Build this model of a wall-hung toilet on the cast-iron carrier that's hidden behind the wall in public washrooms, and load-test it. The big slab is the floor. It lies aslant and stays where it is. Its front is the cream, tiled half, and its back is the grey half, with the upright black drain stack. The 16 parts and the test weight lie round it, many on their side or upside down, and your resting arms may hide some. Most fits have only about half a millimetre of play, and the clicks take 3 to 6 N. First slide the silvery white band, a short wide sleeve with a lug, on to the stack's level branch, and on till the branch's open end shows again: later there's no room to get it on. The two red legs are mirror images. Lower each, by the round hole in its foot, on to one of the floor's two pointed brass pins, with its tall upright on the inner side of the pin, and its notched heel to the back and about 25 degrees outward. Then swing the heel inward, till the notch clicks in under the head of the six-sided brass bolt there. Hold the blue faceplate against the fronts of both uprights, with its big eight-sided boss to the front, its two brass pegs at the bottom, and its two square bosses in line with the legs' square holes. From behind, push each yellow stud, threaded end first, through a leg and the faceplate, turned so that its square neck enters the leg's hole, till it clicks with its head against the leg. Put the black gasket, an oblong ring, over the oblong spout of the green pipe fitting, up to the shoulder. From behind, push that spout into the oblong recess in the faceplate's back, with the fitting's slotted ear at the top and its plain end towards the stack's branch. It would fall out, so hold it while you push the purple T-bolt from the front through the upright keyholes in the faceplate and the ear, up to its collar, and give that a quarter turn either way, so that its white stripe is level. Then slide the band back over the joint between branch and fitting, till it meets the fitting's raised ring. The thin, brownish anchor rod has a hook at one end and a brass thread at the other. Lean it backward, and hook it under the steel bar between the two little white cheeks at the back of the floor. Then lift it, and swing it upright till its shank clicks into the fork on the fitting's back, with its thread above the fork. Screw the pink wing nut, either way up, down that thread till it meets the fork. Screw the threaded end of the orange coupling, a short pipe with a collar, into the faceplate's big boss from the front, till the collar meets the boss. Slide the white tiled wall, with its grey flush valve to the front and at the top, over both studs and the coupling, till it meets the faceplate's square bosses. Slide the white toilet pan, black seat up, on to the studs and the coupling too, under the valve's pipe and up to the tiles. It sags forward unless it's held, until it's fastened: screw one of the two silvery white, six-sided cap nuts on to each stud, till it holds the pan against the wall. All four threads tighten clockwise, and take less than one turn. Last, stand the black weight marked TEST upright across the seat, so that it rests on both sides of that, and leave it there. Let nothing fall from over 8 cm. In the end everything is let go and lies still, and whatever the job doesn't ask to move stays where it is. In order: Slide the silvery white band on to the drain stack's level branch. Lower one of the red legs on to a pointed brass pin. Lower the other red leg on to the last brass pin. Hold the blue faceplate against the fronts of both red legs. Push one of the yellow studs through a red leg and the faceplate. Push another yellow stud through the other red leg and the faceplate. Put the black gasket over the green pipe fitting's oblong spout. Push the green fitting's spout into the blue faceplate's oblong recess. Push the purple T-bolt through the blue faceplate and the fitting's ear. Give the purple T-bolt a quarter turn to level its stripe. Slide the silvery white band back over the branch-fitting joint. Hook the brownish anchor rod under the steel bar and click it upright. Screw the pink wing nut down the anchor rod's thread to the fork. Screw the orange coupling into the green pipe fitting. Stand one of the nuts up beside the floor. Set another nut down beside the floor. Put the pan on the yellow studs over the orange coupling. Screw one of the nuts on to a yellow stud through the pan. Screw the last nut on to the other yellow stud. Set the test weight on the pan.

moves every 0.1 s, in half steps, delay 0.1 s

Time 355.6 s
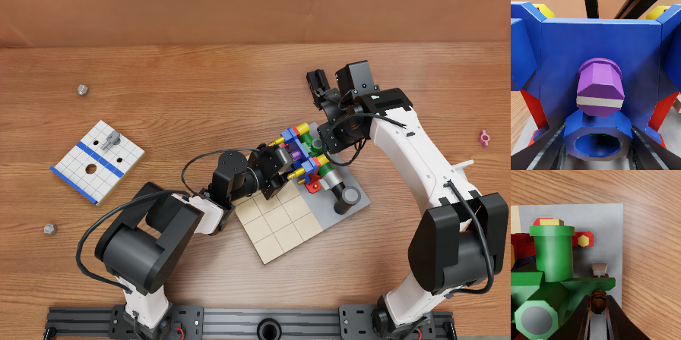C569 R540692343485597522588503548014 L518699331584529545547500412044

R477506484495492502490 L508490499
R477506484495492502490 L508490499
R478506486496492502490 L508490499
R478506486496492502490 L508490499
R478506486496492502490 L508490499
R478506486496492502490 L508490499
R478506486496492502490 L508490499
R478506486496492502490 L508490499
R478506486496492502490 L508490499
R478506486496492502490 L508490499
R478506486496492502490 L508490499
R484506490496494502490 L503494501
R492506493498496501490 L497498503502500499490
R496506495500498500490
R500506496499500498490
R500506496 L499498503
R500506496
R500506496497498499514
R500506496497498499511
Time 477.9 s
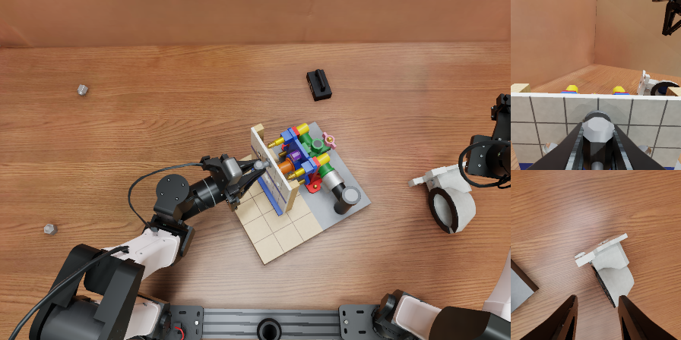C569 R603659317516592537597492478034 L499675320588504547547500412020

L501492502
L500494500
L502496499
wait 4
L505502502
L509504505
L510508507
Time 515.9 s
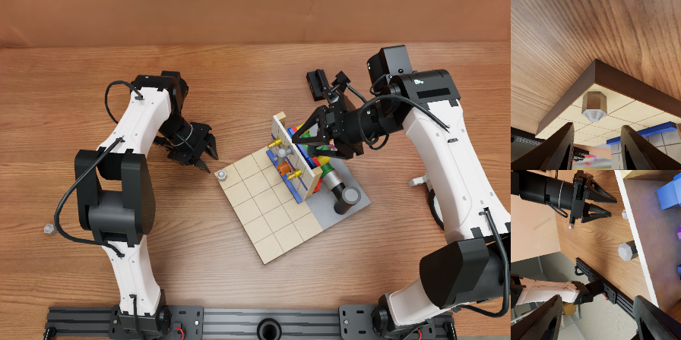C569 R518657323419558494558581500057 L471702327547584474548500588036

hold
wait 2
L485472500501496506500
L469444499504494514500
L433426488508490518500
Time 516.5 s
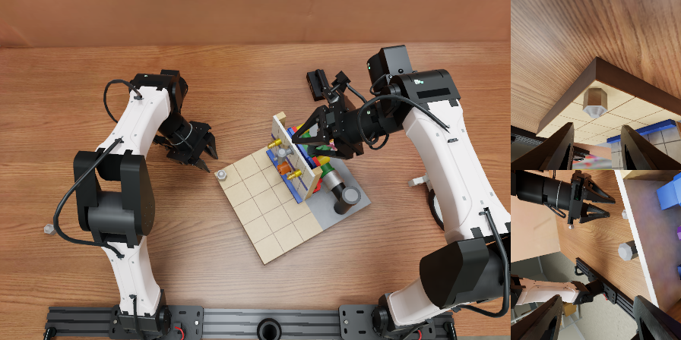C569 R518657323419558494558581500057 L470699327546585474549500587036

L402426483511486524500
L390450475506486524500
L398474474503490521500
L407490470501494517500
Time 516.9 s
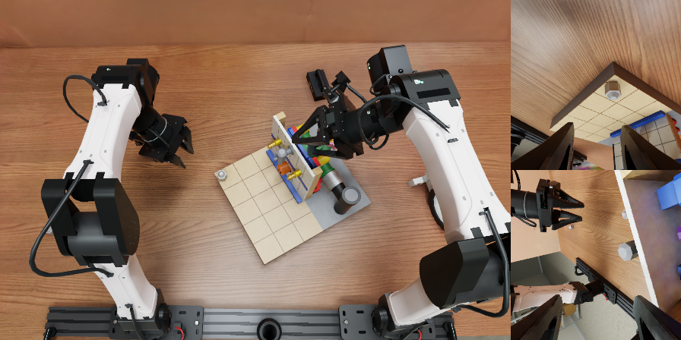C569 R518657323419558494558581500057 L457686325539591484542498591036

L437502472497498512500
L435506463494500511500
L432510456492500512500
L417510452494496511500
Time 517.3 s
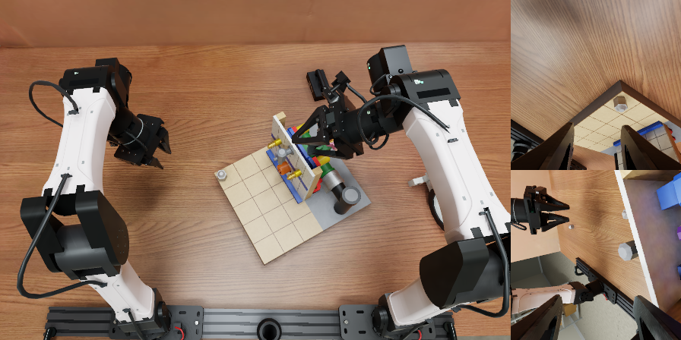C569 R518657323419558494558581500057 L446683322534593489539497592036

L436510461493498510500
L437512458493500510505
L434516455493500508505
L418516449493498510500
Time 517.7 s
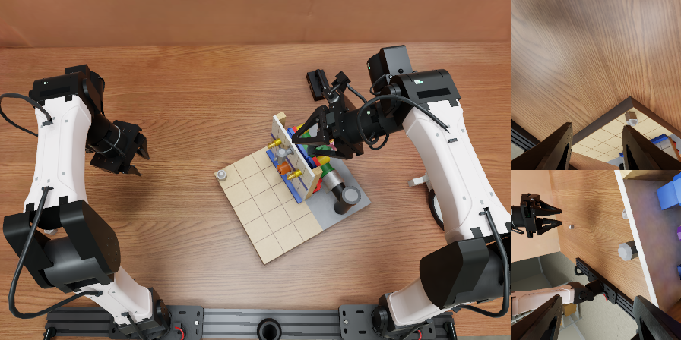C569 R518657323419558494558581500057 L435682318529595491537497593040

L440516459493500508500
L442518458493500508500
L436520456493500508500
L419522451493498510500
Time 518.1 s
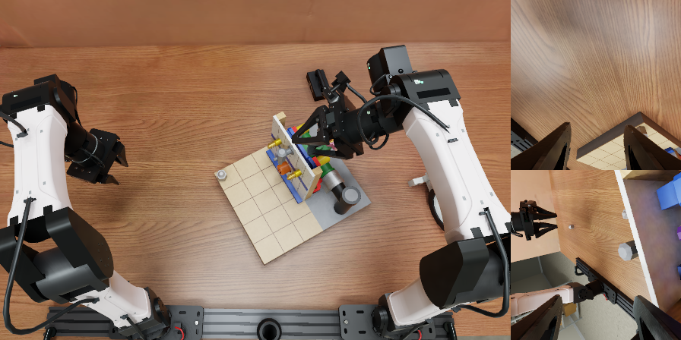C569 R518657323419558494558581500057 L424682314525597493535498594041

L441520461494500507500
L442522460494502507500
L437524458494500507500
L421526452495498509500
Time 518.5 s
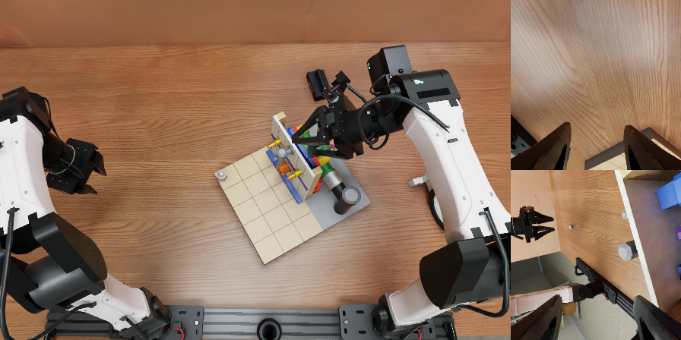C569 R518657323419558494558581500057 L413682309520598494532499595041

L442526460494500505500
L447528460494502505500
L440532459494500507500
L426536452494498507500
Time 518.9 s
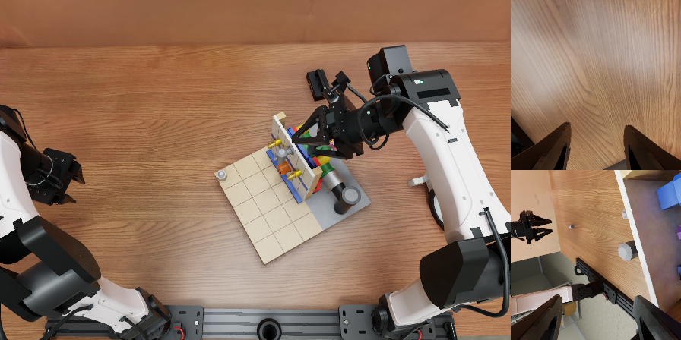C569 R518657323419558494558581500057 L402684305515599497530499595041

L448532458493500503500
L451538459493500503500
L445546461494500505500
L433552454494496507500
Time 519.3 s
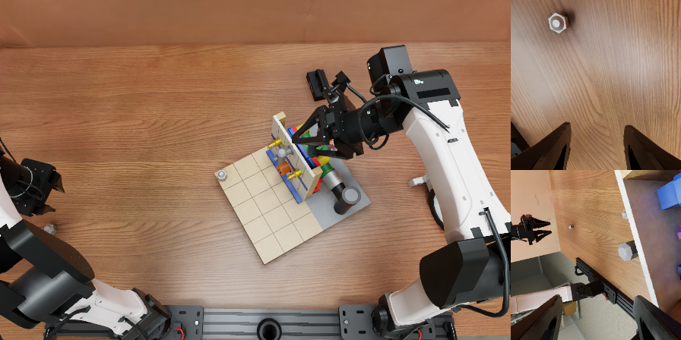C569 R518657323419558494558581500057 L391686301509600500528498596041

L455548459490498502500
L462558460490498502500
L465568466492498501500
L466572463491496500500
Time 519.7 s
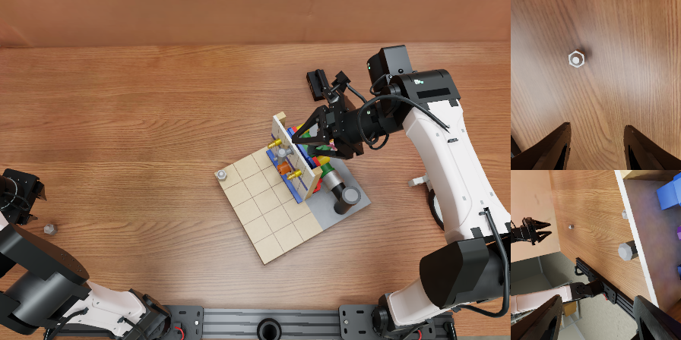C569 R518657323419558494558581500057 L381690298501600503525497597041

L473568464490496498500
L484562470489498496500
L494564472489498494500
L500564476489498494500
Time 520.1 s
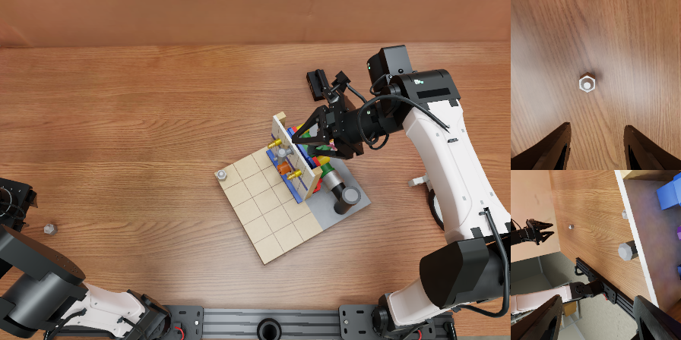C569 R518657323419558494558581500057 L375694295495600505524496597041

L505564476490498492500
L505560476490496492500
L505558476490496492500
L505558478490496493500
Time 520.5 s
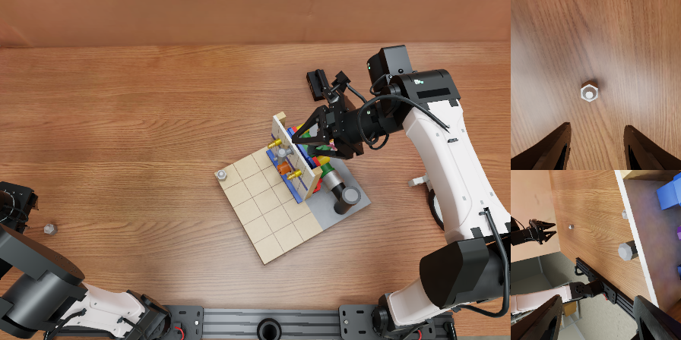C569 R518657323419558494558581500057 L374697295493600506523496597041

L507560477490496492500
L509556476490496492500
L509550476489496490500
L512546477489496490500
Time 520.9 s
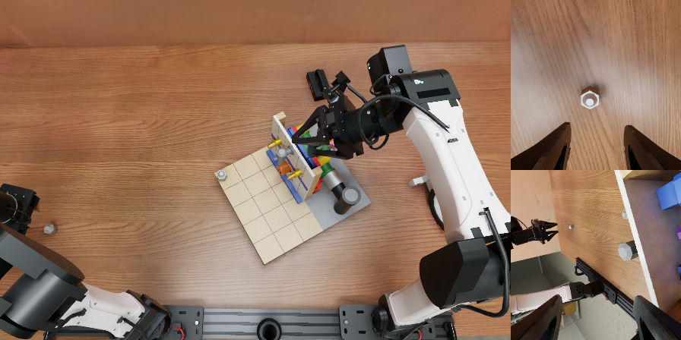C569 R518657323419558494558581500057 L373700295492599506523496597041

L510542478489498490500
L510542478489498490500
L511542480489498490500
L510534482490498492500
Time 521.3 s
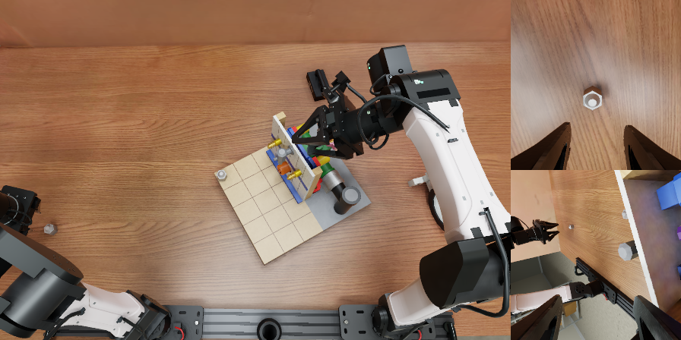C569 R518657323419558494558581500057 L373702294493600504522497597041

L505518491494498496500
L500506496
hold
hold
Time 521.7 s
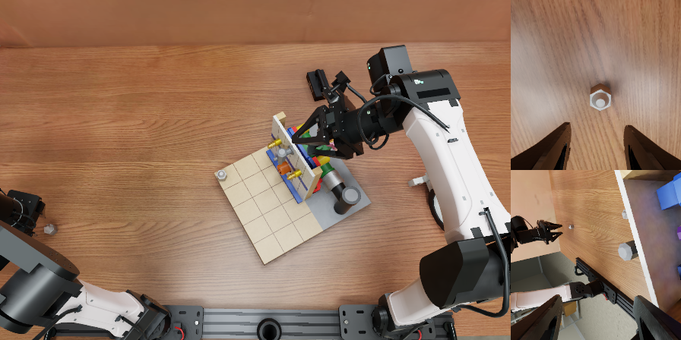C569 R518657323419558494558581500057 L374705292496600501522500598041

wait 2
L502520504501500502509
L503538507502500504509
L507550506499500503500
L507548506
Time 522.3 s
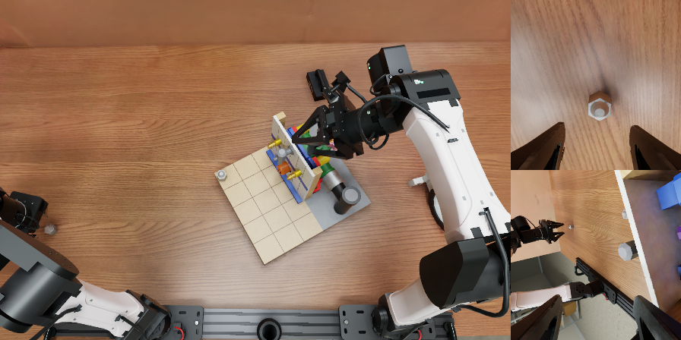C569 R518657323419558494558581500057 L373709292493600502521500598049

L504536505
L504528505
L502522504
L502520504
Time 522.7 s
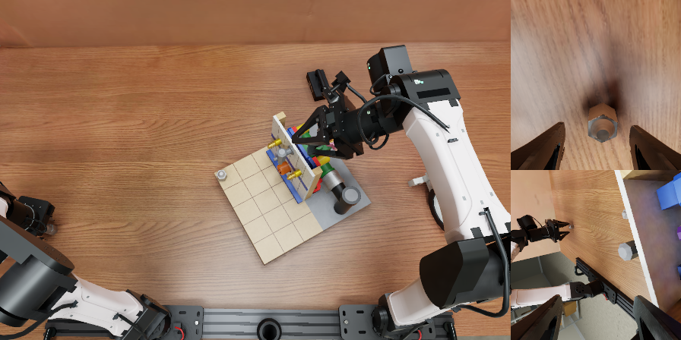C569 R518657323419558494558581500057 L373716292493600501520500598049

L502518504501500502500
L502512504
L503510503
L502512504
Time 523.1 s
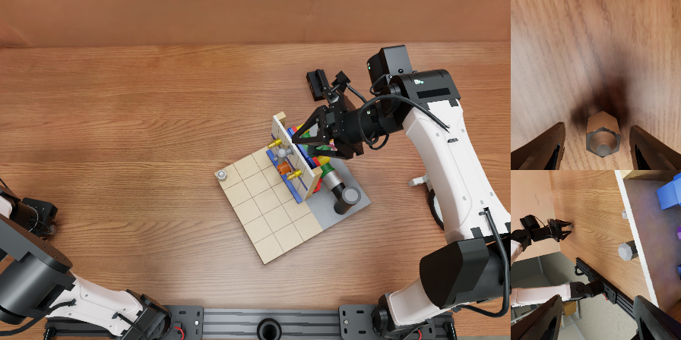C569 R518657323419558494558581500057 L373719292492600501520500598049

L502516505
L504512505497502499495
L504504505497502499495
L502500505
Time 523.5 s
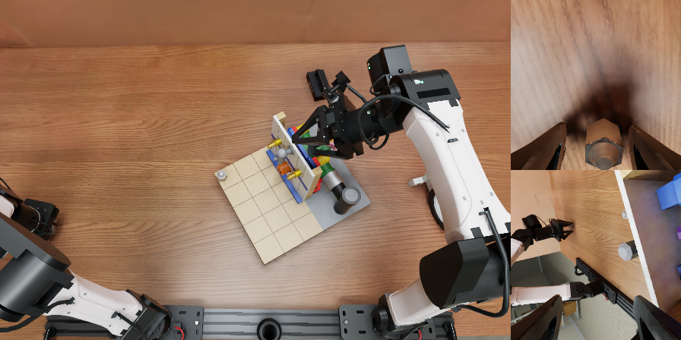C569 R518657323419558494558581500057 L373721292492600501520501598046

L502500505
L502500505
L504500505
L502500505500502500488
L500500504500502500488
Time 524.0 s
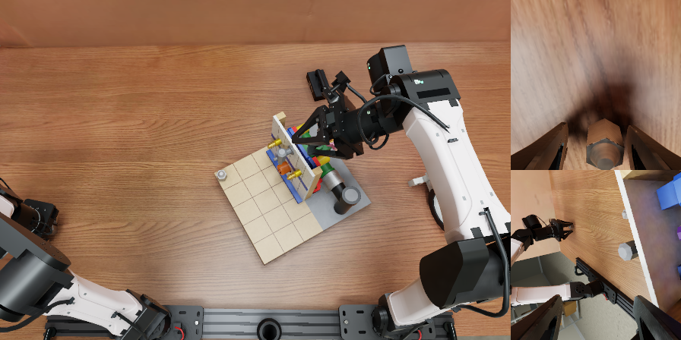C569 R518657323419558494558581500057 L373721292492600500520501598042

L502500505502502499494
L503500507
L503500507
L503500507
L502500505502500499487
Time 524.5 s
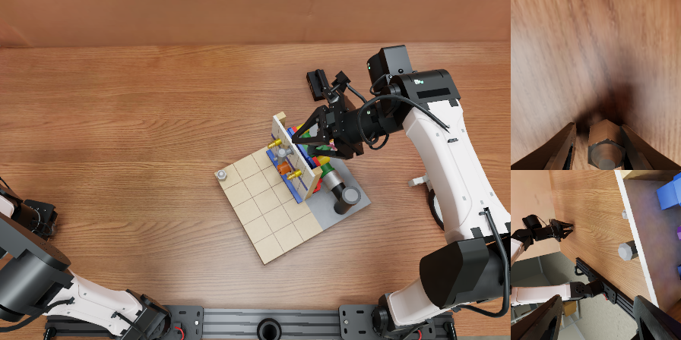C569 R518657323419558494558581500057 L372721291492600500520502598033

L502500505502500499487
L502500505502500499493
L502500505
L502500505
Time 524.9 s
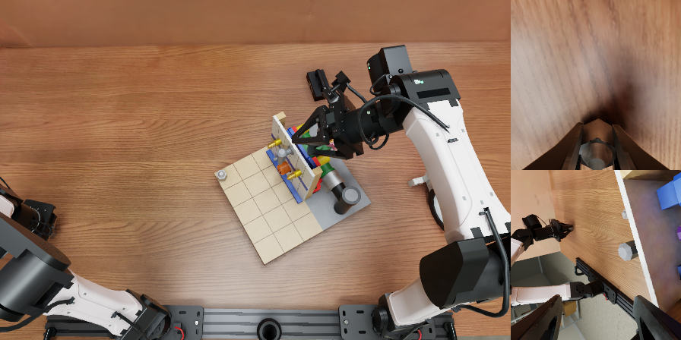C569 R518657323419558494558581500057 L372721291491600499520503598022

L502500505
L502500505504500498478
L502500505504500498478
L502500504502500499479
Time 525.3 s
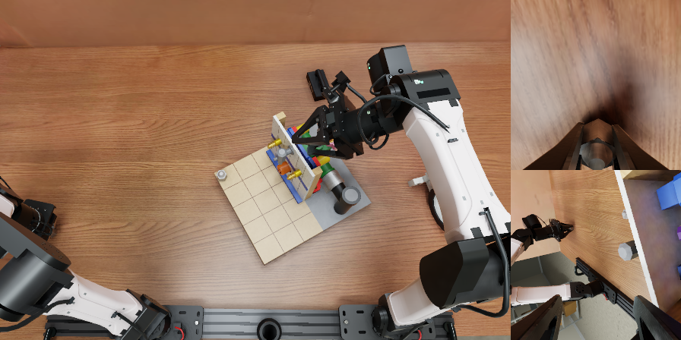C569 R518657323419558494558581500057 L373721292491600499520503598022

L502500505502500499479
L502500504502500499479
hold
hold
hold
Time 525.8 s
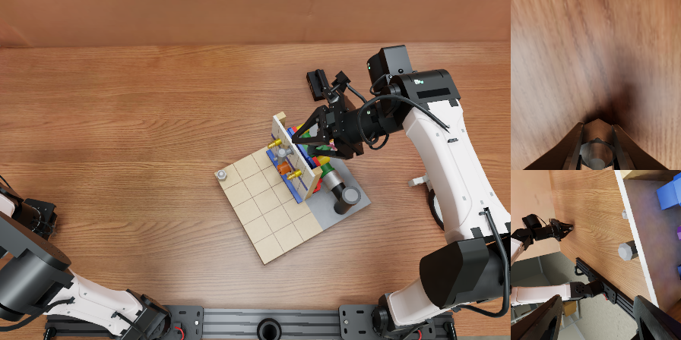C569 R518657323419558494558581500057 L373721292492600500520502598022

hold
L503478501505504496490
L505454502507506492490
L514428507517514488490
L509404516526520488490
L527384525533526490490
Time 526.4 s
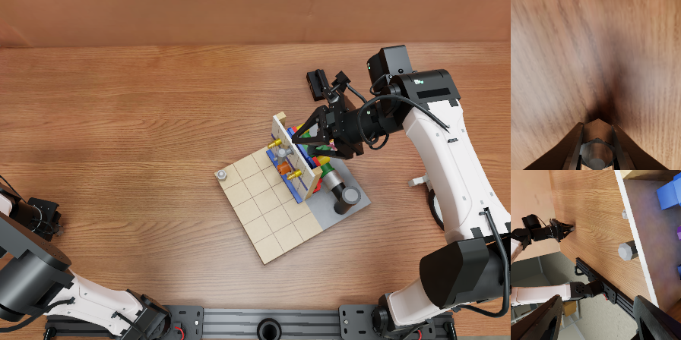C569 R518657323419558494558581500057 L379718293504600502524497597022

L543378531539530489490
L568384535539530489490
L582388540538530487490
L581404538533526491490
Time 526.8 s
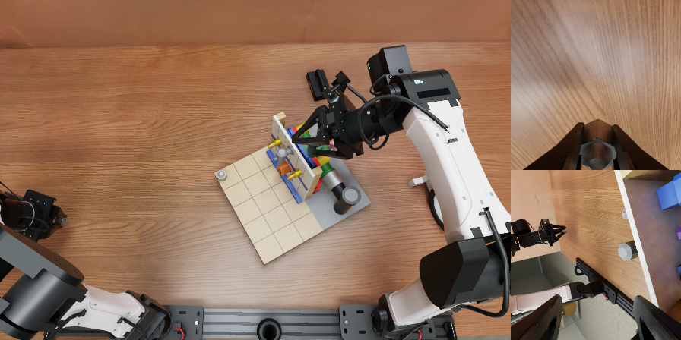C569 R518657323419558494558581500057 L389704296519597517533478592022

L575418534530522493490
L568428529526518495490
L546446514519514498490
L550452513516512497490
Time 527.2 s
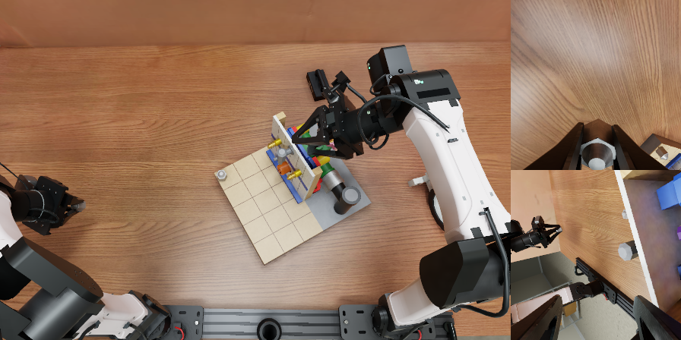C569 R518657323419558494558581500057 L401694302529592527540463584022

L560452510515512495490
L576448514517514494490
L557458505514510496490
L559462504511508495490
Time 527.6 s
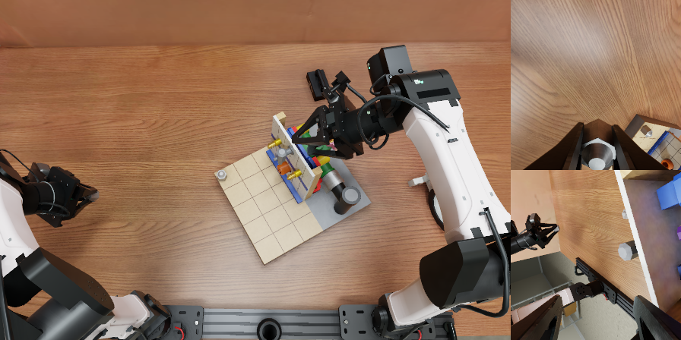C569 R518657323419558494558581500057 L411688306535588532544454577022

L563464504510508493490
L578458508512510492490
L558464502511506495490
L558466502510504493490
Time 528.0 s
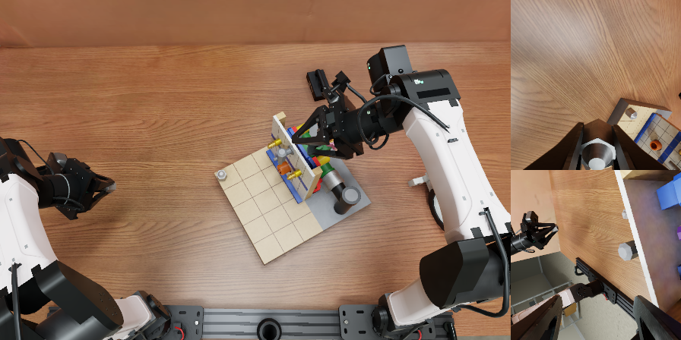C569 R518657323419558494558581500057 L421683309542584535546447571022

L564466502509506491490
L579460506511508491490
L556466503510504493490
L554468504512504492490
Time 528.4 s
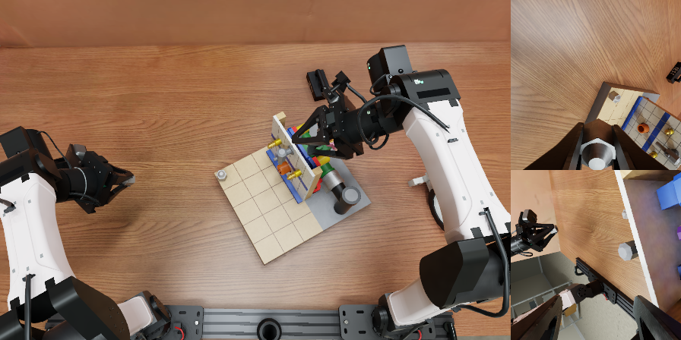C569 R518657323419558494558581500057 L433678311549579536547441566022

L562468505512506492490
L577462509513508490490
L556468503510504493490
L554470502509502491490
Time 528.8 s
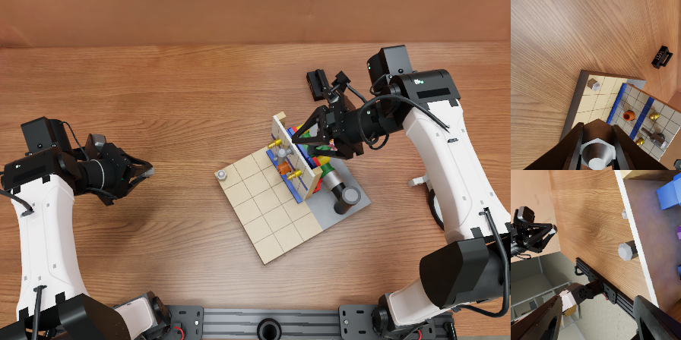C569 R518657323419558494558581500057 L443674314556574538547434559022

L561470503511504491490
L573464506513508490490
L553470500507504492490
L553472500507502490490
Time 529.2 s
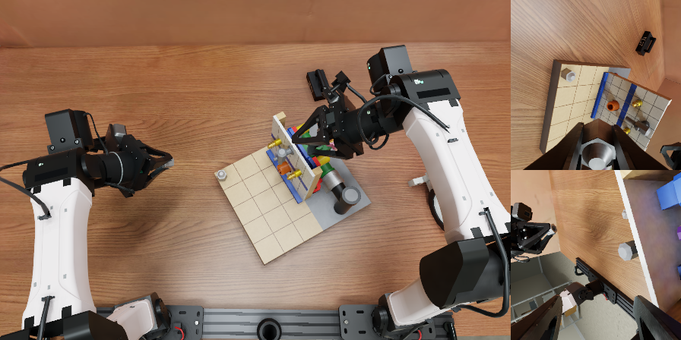C569 R518657323419558494558581500057 L454670317562568539546428552022

L558470507511504491490
L573464506514508487490
L550472499509504491490
L549474497507504490490
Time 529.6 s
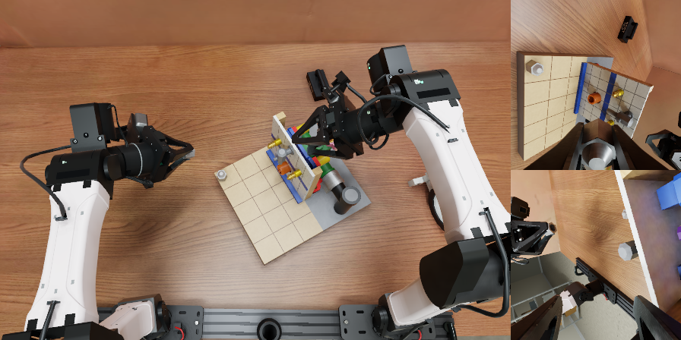C569 R518657323419558494558581500057 L465666321569561540544422544022

L556470503510504489490
L571466507514508487490
L548476498508504490490
L546476499508506488490
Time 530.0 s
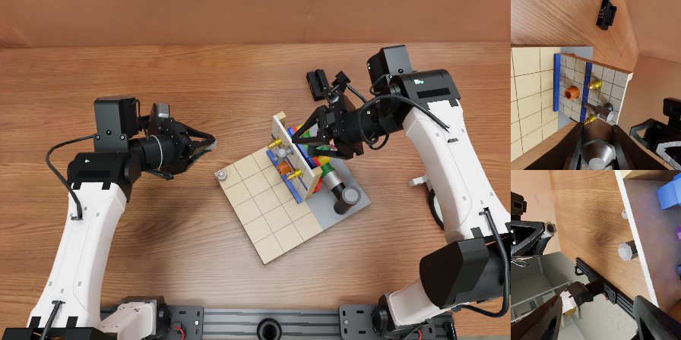C569 R518657323419558494558581500057 L476662324575553539541416535022

L550474504512508488490
L557472505514510487490
L540486502506506489490
L530496504504504489490
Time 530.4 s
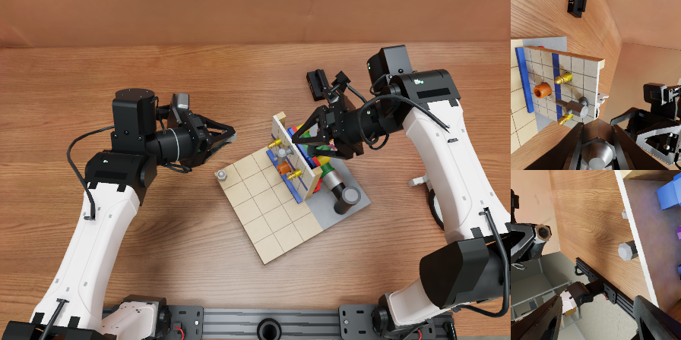C569 R518657323419558494558581500057 L486657326582543538536410524022

L526496504507506490490
L523496503507506490490
L518498501506506493490
L515498500504504494490
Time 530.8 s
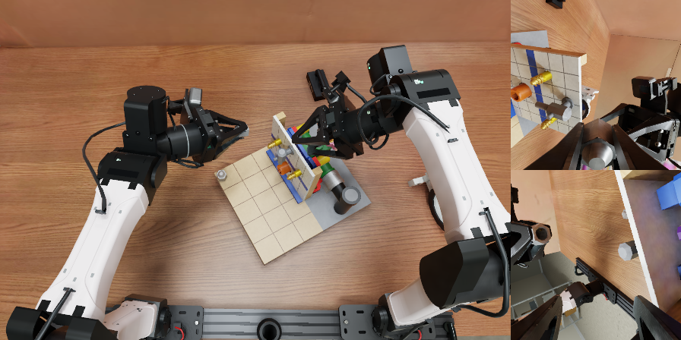C569 R518657323419558494558581500057 L492656327586536535531407518022

L513498499505502496490
L505500498
L504500500508504494490
L504498505515508489490
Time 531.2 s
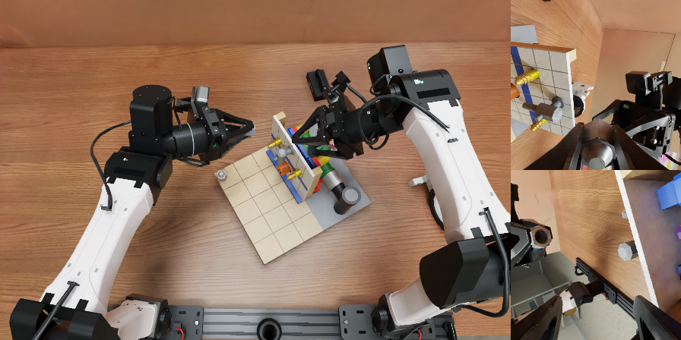C569 R518657323419558494558581500057 L495655328589531533528405514022

L508500503514512487490
L501504497505508491490
L496504495
L492500497
